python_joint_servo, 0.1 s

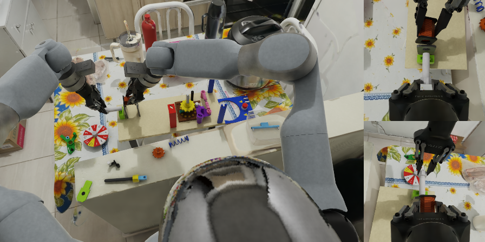R joints -133 -82 83 74 80 -23 -29, 603 115 265, 26 48 -84, 96 -5 27, 32. L joints 140 57 -82 -58 -47 12 73, 607 209 225, -2 -27 -96, -100 4 1, 25. Camera 4 48 1019, 51 -13 -85, -25 -97 0
right.servo_j([-2.316, -1.430, 1.444, 1.291, 1.393, -0.401, -0.511])
right.gripper.move(0.032)
left.servo_j([2.440, 0.988, -1.440, -1.012, -0.813, 0.212, 1.274])
left.gripper.move(0.025)

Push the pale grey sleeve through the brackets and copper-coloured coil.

right.servo_j([-2.346, -1.397, 1.475, 1.317, 1.369, -0.398, -0.484])
right.gripper.move(0.000)
left.gripper.move(0.000)
